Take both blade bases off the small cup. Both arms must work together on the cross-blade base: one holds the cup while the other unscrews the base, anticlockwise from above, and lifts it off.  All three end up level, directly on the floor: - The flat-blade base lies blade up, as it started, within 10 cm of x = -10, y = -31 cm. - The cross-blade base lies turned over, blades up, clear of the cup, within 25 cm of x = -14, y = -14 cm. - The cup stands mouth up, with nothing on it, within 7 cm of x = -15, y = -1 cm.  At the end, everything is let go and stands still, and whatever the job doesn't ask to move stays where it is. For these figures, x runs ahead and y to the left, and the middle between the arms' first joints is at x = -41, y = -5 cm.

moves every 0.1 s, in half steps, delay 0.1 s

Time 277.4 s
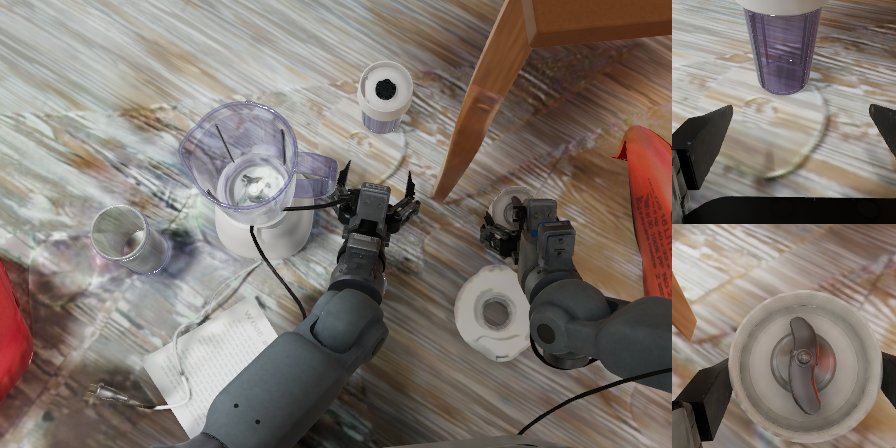C579 R571824318497579561600500506085e631699246 L518817336517548586598499481090e451736213

R500524498 L500504510500498500500
R501526496 L500504510
R503522497 L500502510e494498525
R501518496 L496504509e488496528
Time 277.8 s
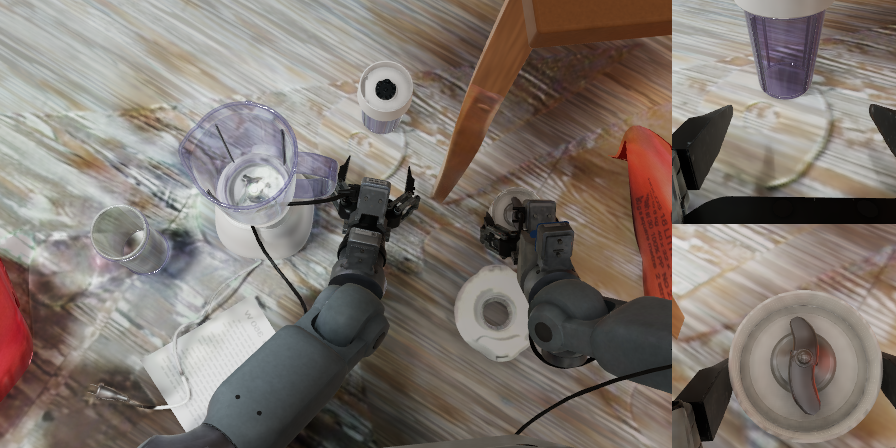C579 R572828319497579562600500505085e630701246 L518818337516548586598499482090e451736216

R499516496 L498502508
R499516496 L501502504500498502500
R501516496 L499502506
R501516494 L503502507e493496521
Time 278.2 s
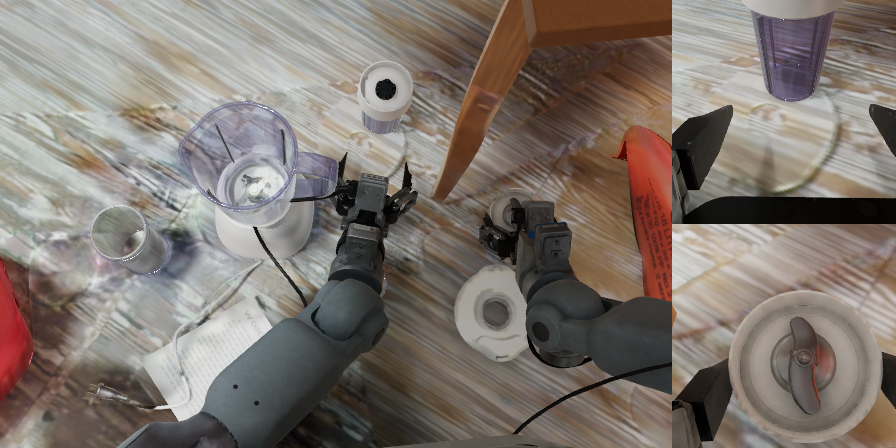C579 R572830319497579562600500505085e628703246 L517818339515548586599500483090e450735219

R501512494 L499502506e489496522
R499506494
R499504496
R497504495
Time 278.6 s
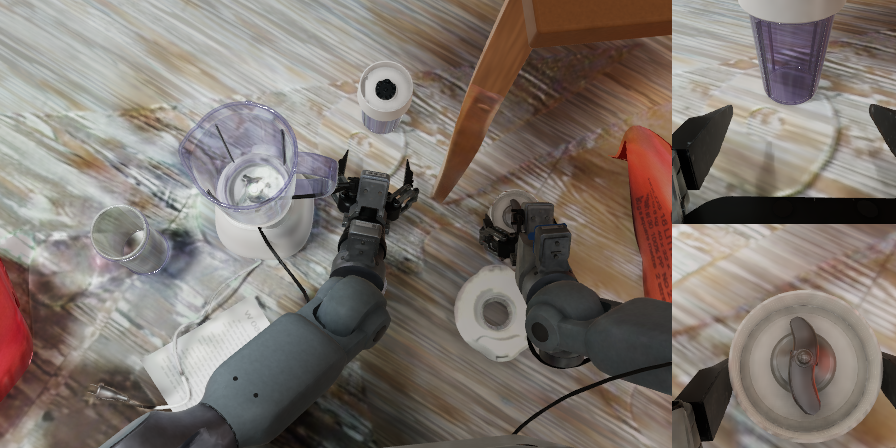C579 R572831319497579562600500505085e628704246 L518818340515549586599500483090e449735222

R497504495
R499504496
R499504496
R499504496
R499502496
R501502496500502500517 L501502506
R501502496500502500517 L501504515
R501502496498500500515 L504504530500498500500
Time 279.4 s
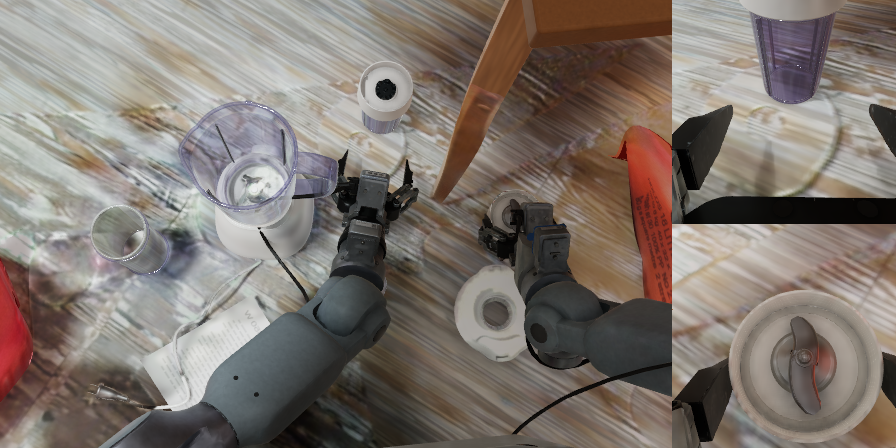C579 R572832318497579562600500505090e628704246 L518819340515549586599500483090e450735223

R502498502500500500505 L501506541500496500500
R502484502 L502506548500494500500
R498472498 L497508549e522490550
R498450491 L501506543e517488551
